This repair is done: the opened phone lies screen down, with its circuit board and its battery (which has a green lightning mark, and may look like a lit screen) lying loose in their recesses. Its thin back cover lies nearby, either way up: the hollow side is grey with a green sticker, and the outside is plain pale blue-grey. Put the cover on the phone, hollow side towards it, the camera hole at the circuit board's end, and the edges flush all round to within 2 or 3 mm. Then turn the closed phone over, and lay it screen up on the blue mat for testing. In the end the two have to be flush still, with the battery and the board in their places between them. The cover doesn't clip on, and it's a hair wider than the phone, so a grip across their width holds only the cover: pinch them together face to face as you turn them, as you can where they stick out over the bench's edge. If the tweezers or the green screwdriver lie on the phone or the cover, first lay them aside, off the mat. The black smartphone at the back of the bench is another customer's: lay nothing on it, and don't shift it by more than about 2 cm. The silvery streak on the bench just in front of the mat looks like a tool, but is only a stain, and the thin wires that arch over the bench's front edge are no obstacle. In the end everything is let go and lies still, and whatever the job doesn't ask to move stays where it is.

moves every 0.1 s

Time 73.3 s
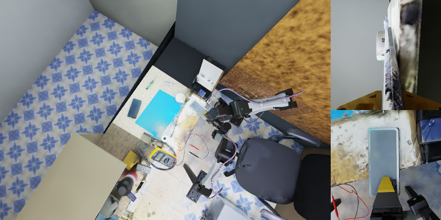C580 R575739294469591527566500575092 L575784291425500566499600499010

L497454495513500488491
L497444495519500483491
L498437498526499479491
L499446500540499466491
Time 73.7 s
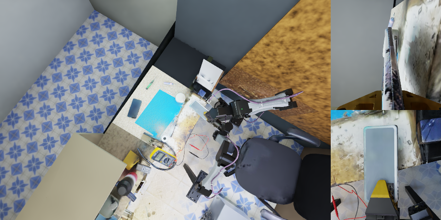C580 R575739294469591527566500575092 L574776290425501567512599512010

L499460500551499456491
L498473498559499448491
L498477498563499443491
L498477498566498440491
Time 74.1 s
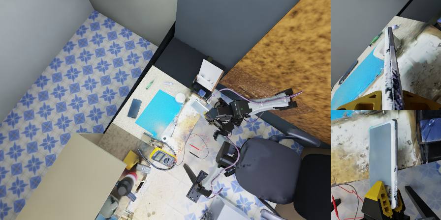C580 R575739294469591527566500575092 L575774291425502566550567555011

L498476498568498439491
L498474499569498439491
L498473499569498438491
L498473498570498438491
